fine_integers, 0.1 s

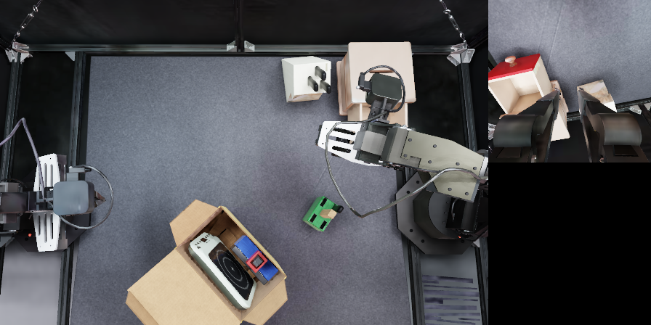R 126 -200 217, 21 1 -98, 22 98 5, 19. L 17 267 228, 4 -45 -89, 99 10 -1, 0. Camera -3 -1 857, 14 0 -99, 0 -100 0
12626,-20012,21683,3254,29088,435,1879,1697,26681,22827,18525,20568,-4475,0

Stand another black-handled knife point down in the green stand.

16241,-18779,22946,2306,28414,756,1842,1703,26683,22820,18528,20567,-4472,0
